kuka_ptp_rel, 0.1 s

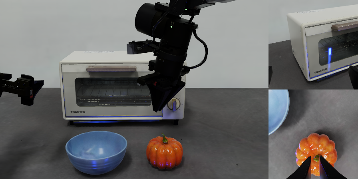R joints 51 94 81 -61 2 6, 225 -32 135, 17 19 -97, 72 -69 -1, 8. L joints 19 22 8 11 41 6, 256 269 188, 93 -37 -7, -38 -92 -7, 88. Camera -343 30 339, 96 -2 -28, -2 -100 0

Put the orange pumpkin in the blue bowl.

R: PTP_REL {A1 -0.12, A2 -1.43, A3 -2.19, A4 0.83, A5 -0.02, A6 -0.87}
R: GRIP(50.0)
